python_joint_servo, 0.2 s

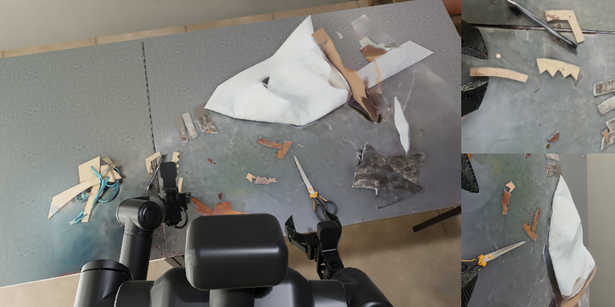R joints 58 -9 -4 -144 -8 25 2, 278 -231 151, 82 10 -56, 12 -99 0, 95. L joints 6 8 -4 -115 53 73 51, 367 177 20, 40 4 -91, 10 -99 0, 30. Camera 1 2 1297, 38 -1 -93, -1 -100 0
right.servo_j([1.007, -0.162, -0.068, -2.511, -0.133, 0.429, 0.037])
right.gripper.move(0.095)
left.servo_j([0.106, 0.138, -0.078, -1.999, 0.929, 1.275, 0.890])
left.gripper.move(0.030)

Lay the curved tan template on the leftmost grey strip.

left.servo_j([0.099, 0.147, -0.091, -1.977, 0.916, 1.257, 0.874])
left.gripper.move(0.029)
